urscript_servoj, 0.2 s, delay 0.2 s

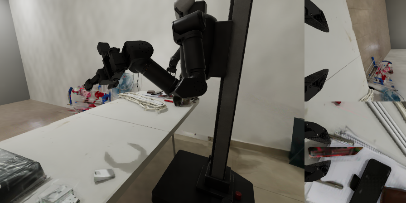R joints 73 -122 -25 -80 -95 28 13, 398 -493 33, 13 5 -99, 39 -92 0, 45. L joints 11 16 46 -132 -18 55 -81, 380 455 255, 77 -29 -57, -37 -93 -3, 92. Camera -223 1008 421, 45 -85 -28, -88 -47 0
servoj([1.2770, -2.1238, -0.4307, -1.3959, -1.6537, 0.4808, 0.2221]) # right
rq_move(132) # right
servoj([0.1981, 0.2874, 0.8067, -2.2998, -0.3116, 0.9535, -1.4058]) # left
rq_move(0) # left

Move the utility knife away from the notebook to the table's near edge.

servoj([1.3039, -2.1339, -0.4371, -1.3787, -1.6592, 0.4650, 0.2245]) # right
rq_move(136) # right
